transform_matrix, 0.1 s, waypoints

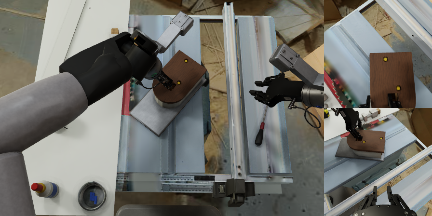R 488 -212 155, 36 56 -75, 84 -55 0, 22. L 547 39 78, 21 -17 -96, -62 -78 1, 40. Camera 172 32 909, 33 0 -95, 1 -100 0
right matrix: 0.409 0.837 0.364 0.488 0.625 -0.548 0.557 -0.212 0.665 0.000 -0.747 0.155; gripper: 0.022
left matrix: 0.755 -0.620 0.214 0.547 -0.595 -0.785 -0.175 0.039 0.276 0.005 -0.961 0.078; gripper: 0.040

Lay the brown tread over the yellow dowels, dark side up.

right matrix: 0.411 0.834 0.368 0.488 0.624 -0.551 0.554 -0.212 0.665 0.002 -0.747 0.155
left matrix: 0.756 -0.620 0.210 0.546 -0.596 -0.785 -0.172 0.040 0.272 0.005 -0.962 0.077; gripper: 0.051
